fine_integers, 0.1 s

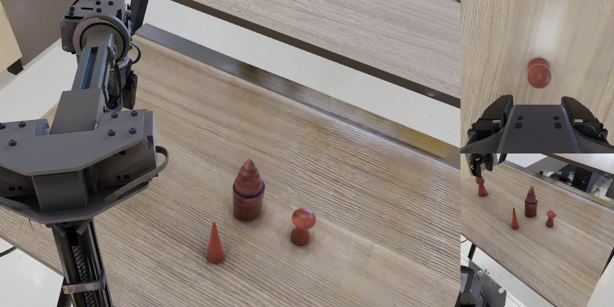R 299 244 101, -4 12 -99, 98 21 -1, 49. Camera -27 -108 585, 55 31 -78, 49 -87 0
29884,24353,10088,-19020,-23612,-1121,4948

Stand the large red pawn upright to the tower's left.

29592,25863,9899,-19150,-24212,-595,5060
